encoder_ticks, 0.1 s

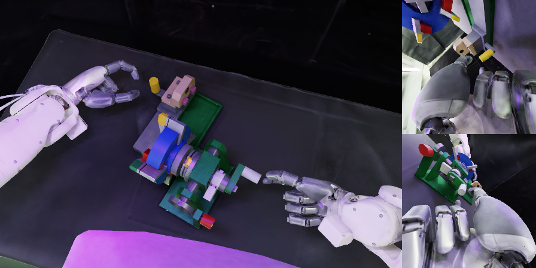R joints 93 -56 -34 96 22 7 -20, 404 -88 114, 2 100 -1, -2 1 100, 39, tips -47 -69 201, -43 -115 201, -21 -75 99, -2 -79 92, 15 -87 82. L joints 45 -48 34 60 -68 4 17, 563 258 96, 26 -85 -45, 92 36 -16, 35, tips -48 75 198, -47 121 200, -20 75 102, 0 77 96, 19 83 84. Camera 187 3 796, 38 9 -92, 24 -97 0
3108,1410,1656,3141,2301,2124,1819,39,-47,-69,201,-43,-115,201,-21,-75,99,-2,-79,92,15,-87,82,2556,1505,2434,2736,1279,2089,2237,35,-48,75,198,-47,121,200,-20,75,102,0,77,96,19,83,84

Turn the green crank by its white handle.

3111,1411,1650,3141,2303,2124,1821,40,-47,-70,201,-43,-115,201,-21,-75,99,-2,-79,93,15,-87,82,2559,1513,2431,2726,1261,2065,2244,36,-48,75,198,-47,121,200,-20,75,102,0,77,95,19,83,84
